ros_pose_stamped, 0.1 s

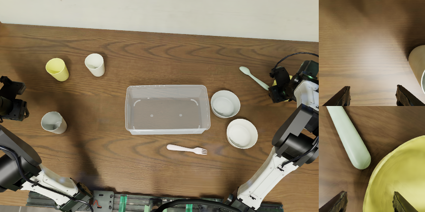R 470 -474 33, 36 -4 -93, 37 -91 18, 46. L 271 506 128, 14 4 -99, -3 -100 -4, 47. Camera 23 6 907, 37 1 -93, 6 -100 2
right_pose: {position: {x: 0.4699, y: -0.4743, z: 0.0330}, orientation: {x: 0.962, y: 0.202, z: 0.175, w: 0.057}}
right_gripper: {position: 0.0464}
left_pose: {position: {x: 0.2713, y: 0.5065, z: 0.1277}, orientation: {x: -0.997, y: 0.019, z: -0.069, w: 0.020}}
left_gripper: {position: 0.0471}

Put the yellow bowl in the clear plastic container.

right_pose: {position: {x: 0.4699, y: -0.4743, z: 0.0328}, orientation: {x: 0.962, y: 0.202, z: 0.175, w: 0.057}}
right_gripper: {position: 0.0455}
left_pose: {position: {x: 0.2796, y: 0.5108, z: 0.1199}, orientation: {x: -0.996, y: 0.037, z: -0.079, w: 0.025}}
left_gripper: {position: 0.0462}
